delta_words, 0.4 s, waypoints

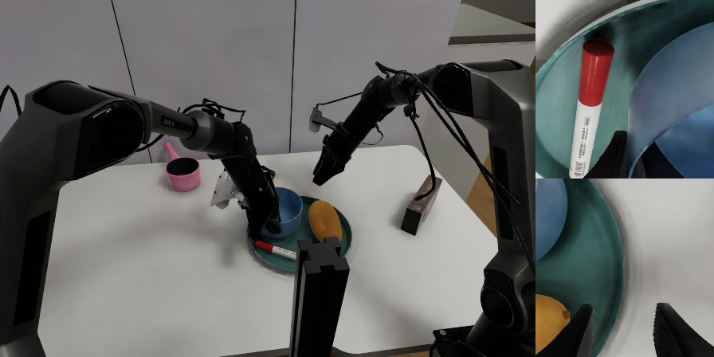R 119 485 646, -51 86 -10, 13 19 97, 33. L 14 506 500, 35 94 4, 13 -10 99, 4. Camera 563, 0 61 79, 100 0 0

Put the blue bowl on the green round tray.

R right 0 close 1 L down 8 near 3 tipnear 1 open 18
